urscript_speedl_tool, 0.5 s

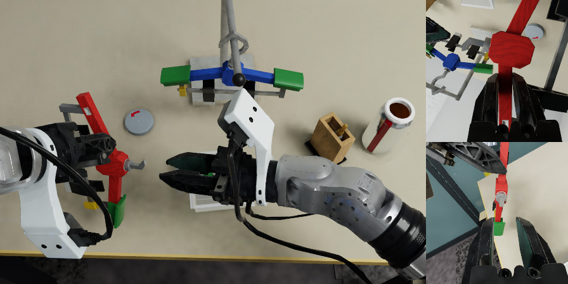R -50 487 216, -96 19 20, 26 39 88, 23. L -134 471 241, 38 77 52, -91 42 5, 14. Camera 670, 0 89 46, 100 0 0

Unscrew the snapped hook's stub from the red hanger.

speedl(in_tool([0.001, 0.000, 0.003, -0.01, 0.00, 0.00]), a=5) # right
rq_move(187) # right
speedl(in_tool([0.000, 0.000, 0.001, 0.00, 0.00, 0.00]), a=5) # left
rq_move(255) # left
